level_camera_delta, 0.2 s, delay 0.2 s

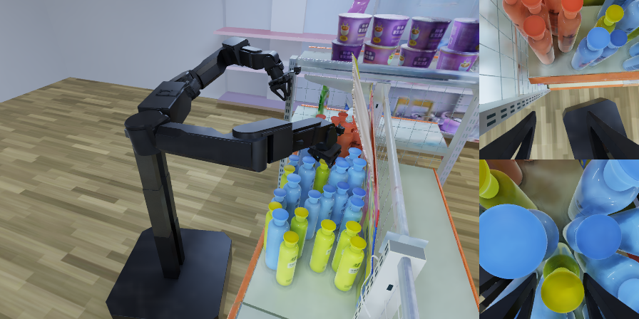R 315 597 857, 26 94 22, 64 0 -77, 51. L 204 470 1184, 44 88 -19, -40 0 -92, 54. Base. Camera 770, 0 56 83, 100 0 0

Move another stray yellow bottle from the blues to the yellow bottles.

R500500497500500500498 L500500500500500500502 B500500500
